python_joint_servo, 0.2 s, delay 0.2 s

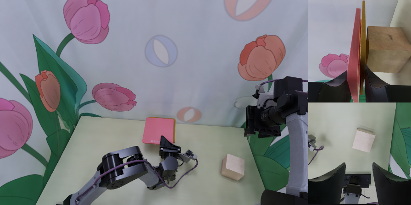R joints -12 87 110 -88 -5 -9, 272 -360 304, 44 0 -90, -4 -100 -1, 49. L joints -64 134 62 72 -63 88, 349 -28 97, 100 -3 0, 0 -4 -100, 17. Camera -103 -6 815, 70 5 -71, 8 -100 1
right.servo_j([-0.216, 1.510, 1.919, -1.539, -0.087, -0.157])
right.gripper.move(0.049)
left.servo_j([-1.116, 2.336, 1.078, 1.259, -1.094, 1.531])
left.gripper.move(0.017)

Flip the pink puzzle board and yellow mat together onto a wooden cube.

right.gripper.move(0.050)
left.servo_j([-1.109, 2.377, 1.105, 1.268, -1.080, 1.567])
left.gripper.move(0.000)
